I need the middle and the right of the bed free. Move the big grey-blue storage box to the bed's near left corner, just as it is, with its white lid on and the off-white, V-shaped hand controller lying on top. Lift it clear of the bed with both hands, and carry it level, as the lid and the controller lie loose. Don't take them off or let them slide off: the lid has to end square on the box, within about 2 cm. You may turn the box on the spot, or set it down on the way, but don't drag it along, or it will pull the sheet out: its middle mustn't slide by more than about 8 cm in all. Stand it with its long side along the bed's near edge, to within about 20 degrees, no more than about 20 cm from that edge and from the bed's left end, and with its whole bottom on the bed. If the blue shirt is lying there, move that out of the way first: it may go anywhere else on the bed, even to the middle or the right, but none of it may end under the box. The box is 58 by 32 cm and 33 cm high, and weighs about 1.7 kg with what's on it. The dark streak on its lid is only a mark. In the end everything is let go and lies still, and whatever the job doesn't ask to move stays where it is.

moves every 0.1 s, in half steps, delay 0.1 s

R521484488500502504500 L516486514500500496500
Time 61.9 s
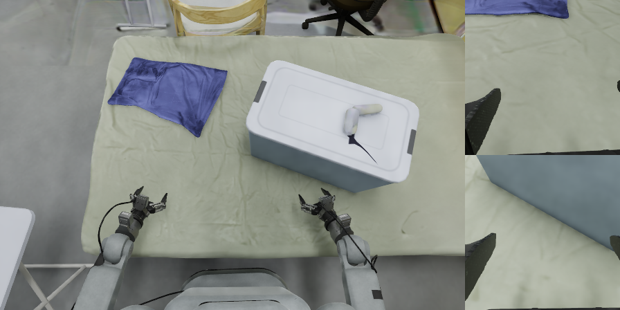C570 R583789312476557578596503527101e601724164 L423788313522558579596501473101e395716168

R542468477501502506500 L531472529497502494500
R557460472501504506500 L543458542499504492500
R557458472499504506500 L545458543499504492500
R542472479498502504500 L534470533499502494500
R550464478501502506500 L540462538499502492500
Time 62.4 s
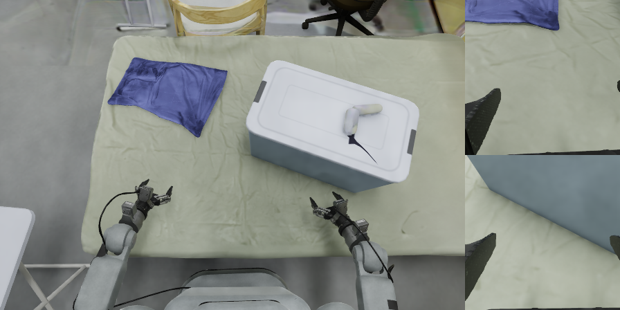C570 R593781306474556579596509525101e603719158 L430782320526558577596495471101e395720175

R563452469499504512500 L553454546497504488500
R587442466499508510500 L565436565498506486500e488518572
R591440466499508512500 L570434569498506486500e485514584
R591438468500506514500 L572436569496506486500
R593440470500508514500 L574436568496506484500
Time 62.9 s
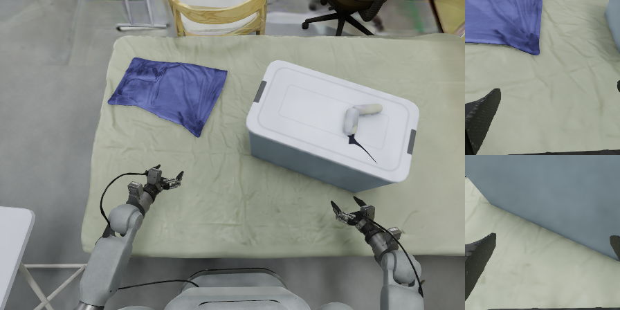C570 R610767299470552580595521522101e606711154 L445770333535559573594483469101e394724189

R592442476500508514500 L572434571496506484500e500512597
R588444480500508514500e532462499 L572436571496506484500e483490604
R577452490499508512500e534462502 L561448562497506488500
R563466491497506510500 L552462551497504488500
R555468492497506512500 L547466545495504489500e488478572
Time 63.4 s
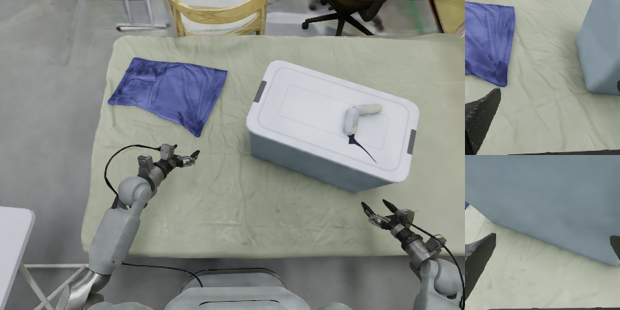C570 R630752295468548582593534516101e613704153 L462756349546556569589468466101e394726212

R538480496499504508500 L529480527497502494500e479470551
R536482500501504506500e527468505 L526478531500502496500
R543474503499506512500e535460510 L542480536495504490500
R555474502497506512500 L551466547495504487500e509486567
R536486500499504506500 L530478531497502492500e491474547
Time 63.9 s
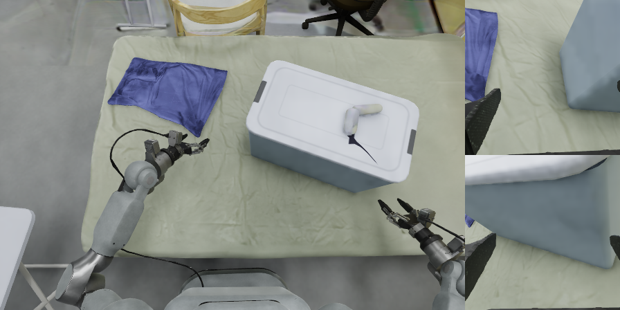C570 R640745295467545583590543512101e619698156 L473749357554554565584459465101e395723225

R535486506499504508500 L528482531497504492500
R540478514500506514500e535464522 L540482536495504489500
R552472518502508514500e541456526 L551472547496504484500
R533494504497504506500 L531482529497504490500e497472545
R531496511497504510500 L531488529495504490500e493466547
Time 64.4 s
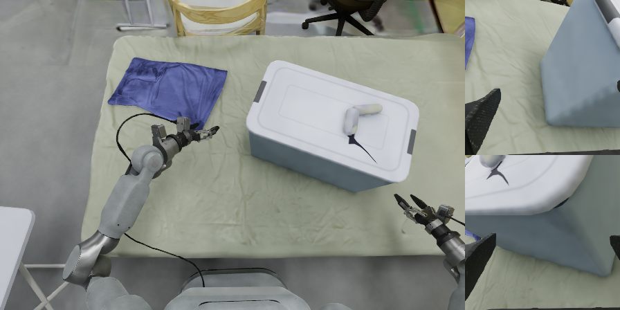C570 R649739298466542585585551509101e626691161 L483743366561550561578449464101e398721238

R539488524500506516500 L541488540495504490500
R548482533500508516500e537466542 L555480546494504485500
R530492519499504510500e531456527 L533488529495504489500e507476542
R528506521497504510500 L532492531495504489500e503468544
R536506534498508518500 L541496540495504487500
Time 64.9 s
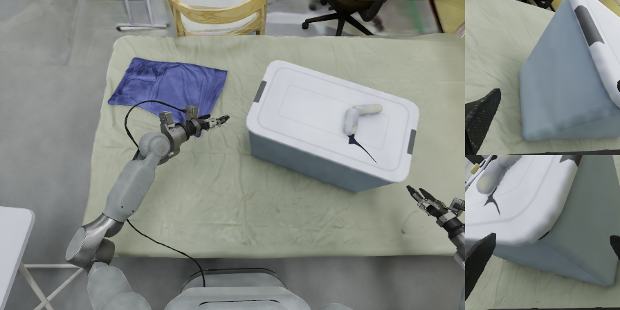C570 R658736304465538586579561505101e632686169 L493739374569545557570439463101e401716250

R542496550500508520500e533476561 L557492546492506481500
R525496529499506512500e527466541 L533496529495504489500e516476540
R524512532497506512500 L528500533495502489500e513468541
R529516547496508521500 L541504540492506483500
R531508559498508520500 L551506541490506481500
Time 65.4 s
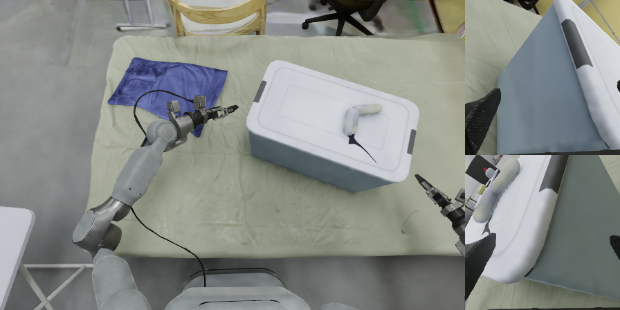C570 R665736314465532588568573500101e638681181 L504737383578537551558427464101e407711261

R527510561500508520500 L543508542490506481500
R523516562498510520500e519478584 L541508542492506479500e550470553
R520514558498508518500e510496571 L535512540492504481500e548464551
R511514529497504508500 L515516525495502494500
R509506527 L510510521
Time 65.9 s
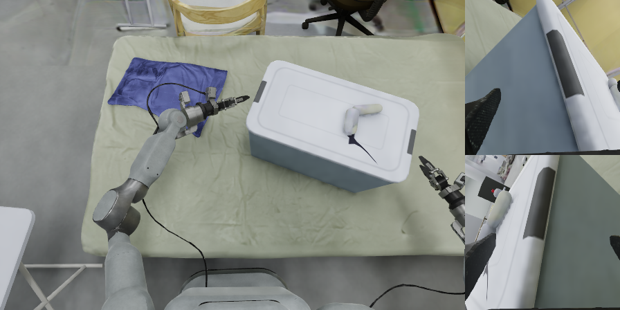C570 R670738329466527590554584495101e642680199 L516738391586525544542415466101e420706273

R508502533 L517502522
R506498536 L524500521
R507496531e497514530 L516502518e517472522
R505498524e499504528 L510502515e508470521
R504500518 L507506511
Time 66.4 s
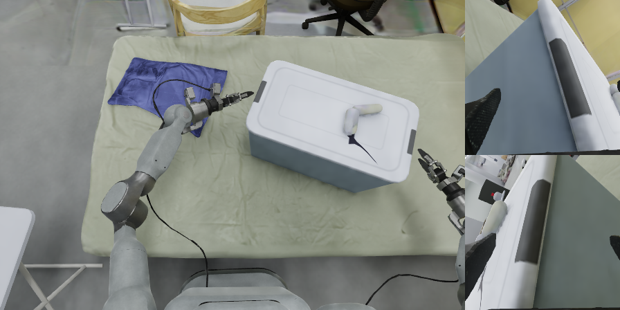C570 R671739336467527590553585495101e641686204 L520738396586525544541415467101e426703277

R504498516 L509504511
R504500516 L509502511
R504502516 L509502509
R504500516e500500522 L509500509e509480513
R501500510e502494516 L507500505e503482510
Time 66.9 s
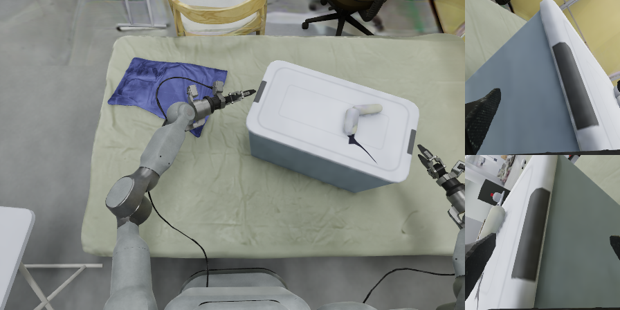C570 R672739341467526591553585495101e640688208 L523738399586525544541415467101e430700280

hold
hold
hold
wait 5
Le491474509
Le488446519
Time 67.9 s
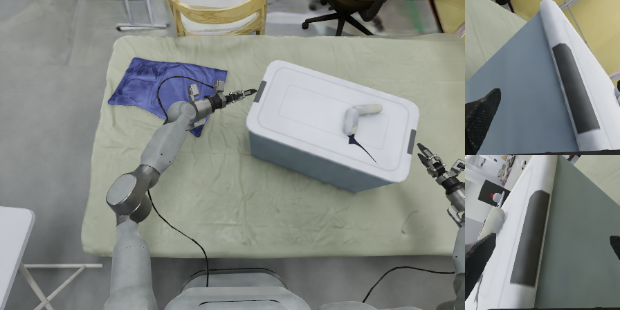C570 R672739341467526591553585495101e640687210 L524738399586525544541415467101e430697282

L494510499501500506500e493432525
L492512499501500506500e500434522
L492504501
L489488513
L490476517
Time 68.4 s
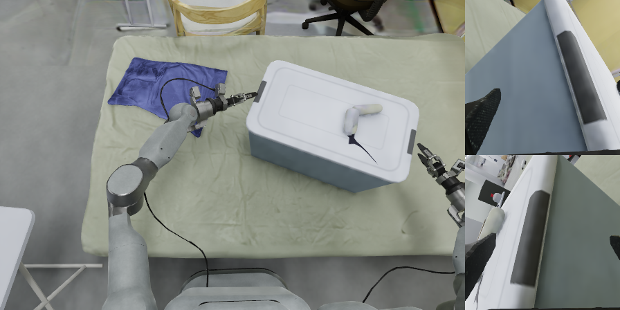C570 R672739341467526591553585495101e640687210 L524741397586527542542415468101e430687285

L491480513
L493490507
L494502503
L496502500
hold
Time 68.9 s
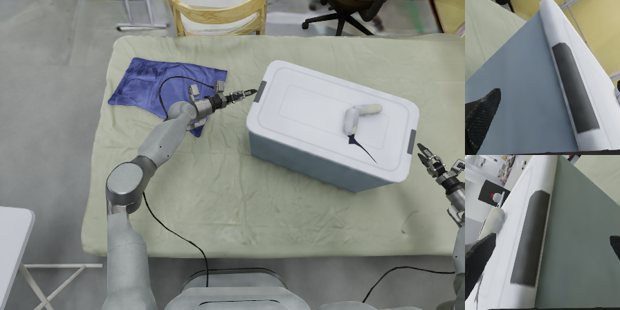C570 R672739341467526591553585495101e640687210 L523739399586526544542416467101e430685286

hold
hold
hold
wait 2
R485500510 L520502496
R470500519 L539504492
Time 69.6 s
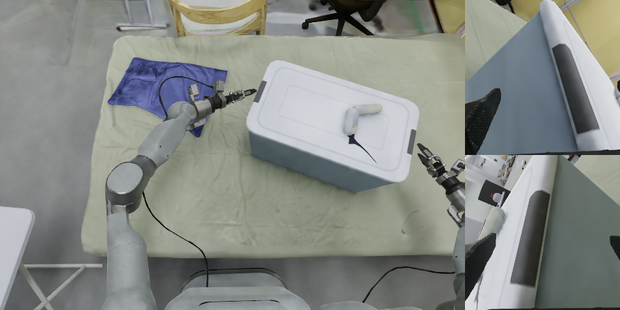C570 R672739341467526591553585495101e640687209 L523739399586526544542416467101e430685286

R458504519 L551504486
R458504517 L551502484
R462504516 L541506487
R465504514e504484502 L539504488
R479504506e504482504 L525504491
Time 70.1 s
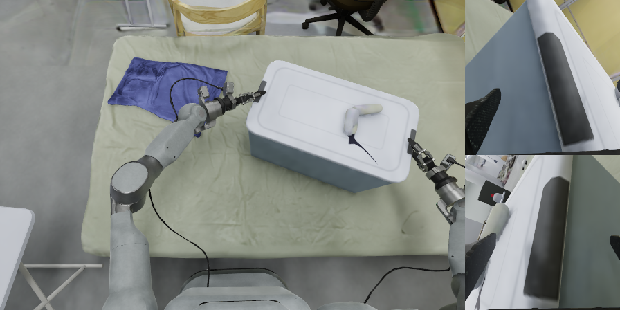C570 R664739346467526591553585495101e641686208 L533739397586526544543416467101e432685287

R480508504 L521502492
R481504506 L519504492
R481500506 L521504490
R484502504 L519502490
R488502503 L515502492
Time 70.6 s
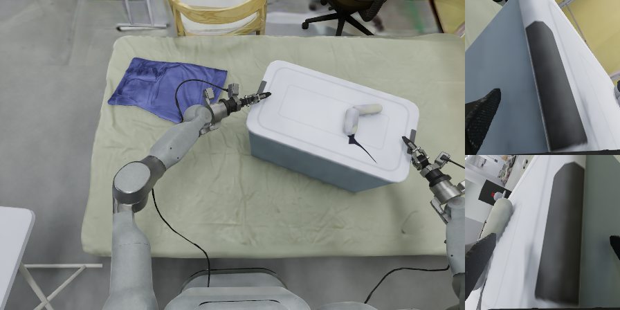C570 R660739348467526591553585495101e641683208 L537739396586526544543416467101e434686287

R488500501 L515498492
R490498501 L513496495
R488494501 L513494495
R486492504e504480504 L512490497
R486494504e503484506 L510490497
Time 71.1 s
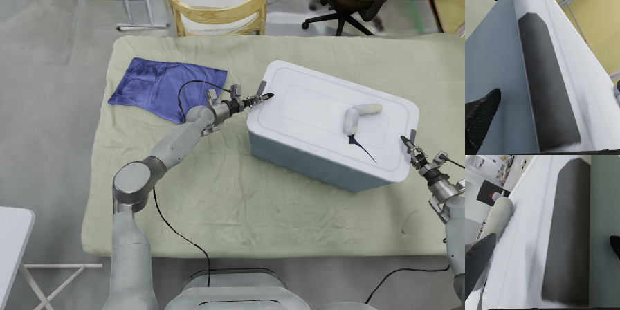C570 R659739348468527591554584494101e642682208 L539739394586526544543416467101e434686287

R486494504 L504494500
R488494503 L504494500
R488494503 L504494500
R488494503 L504494500
R488494501 L504494500
R488494501 L504496500
R490496501 L504496498
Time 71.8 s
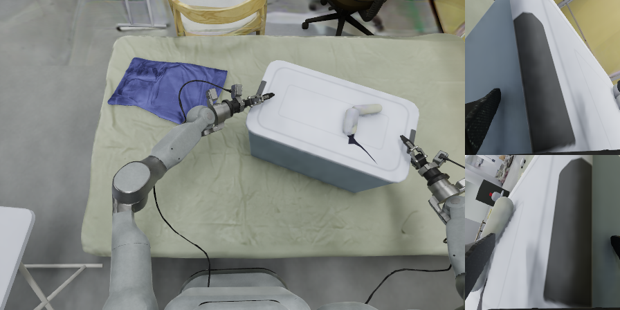C570 R658738348468527591554584494102e642680208 L540739395586526544543416467101e434685287

R492496503 L506496497
R494496503 L506496495
R494496503 L506498495
R494496501 L506498497
R494496501 L506498497
R494496501 L506498497
R494496501 L506498497
R494496501 L506498497
R494496501 L506498497
R494496501 L504498498
R496496500 L504496498
R498494500 L504496500
R498494500 L502496500
R498496502 L502496500
R498494502 L502496500
R498494502 L502494500
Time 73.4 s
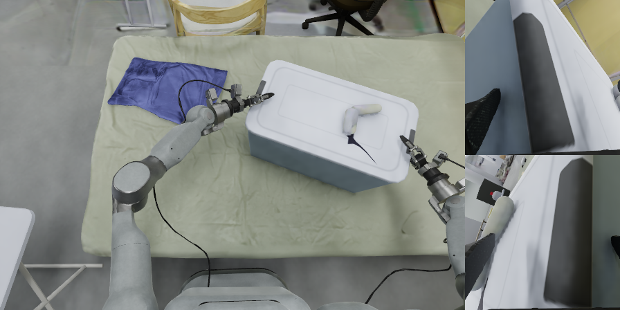C570 R658738348467527590554584494102e642680208 L539739395586526544543416467101e434685287

R498494502 L502494500
R498494502 L502494500
R498492502 L502494500
R498492500 L502492500
R498494500 L502492500
R498494502 L502492500
R492494503e502484504 L509490493
R484492504e504478504 L519488488
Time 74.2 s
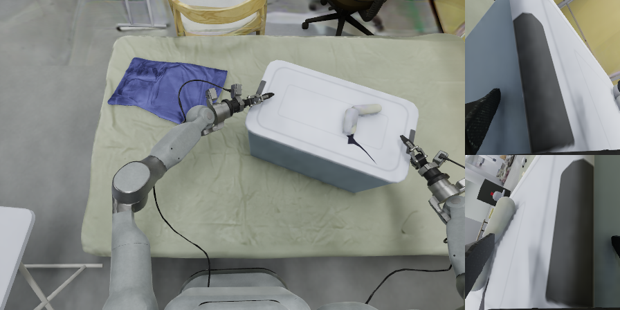C570 R658738348467527591553584494103e642679208 L539739395585527545543416468101e433685287

R484492502 L517488488
R482488504 L521482486
R481484506 L526478483
R482484504 L529476485
R482484504 L527472485500506496500
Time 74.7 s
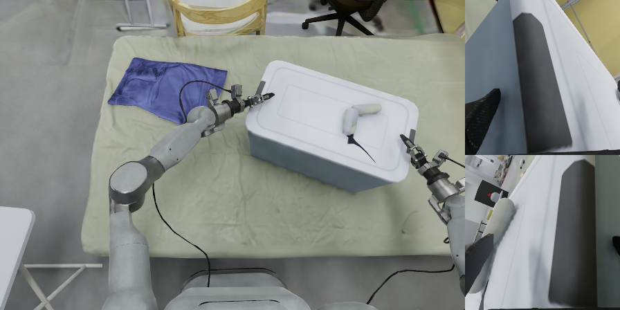C570 R657737349469528591554584493104e643676208 L539739395584528546545417468101e432684287

R482482504502496502506 L527470485499506494500
R482480504 L527468485499504494500
R484478504 L526468483499504494500
R482478504 L527464485502506496500
R482484504 L527470485502506496500
